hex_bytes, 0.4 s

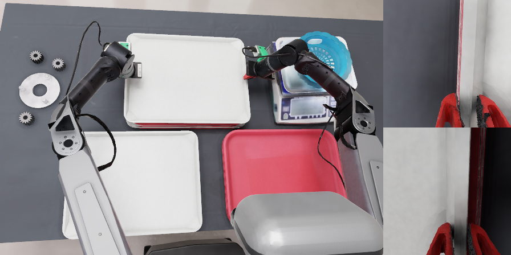R 324 908 459, -28 96 9, 96 28 3, 8. L -112 908 444, -1 96 27, 100 0 4, 10. Camera 1010, 12 95 28, 99 -13 0

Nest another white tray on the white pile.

80180C7FE800800800FFF7FF8007FC800800800FFF
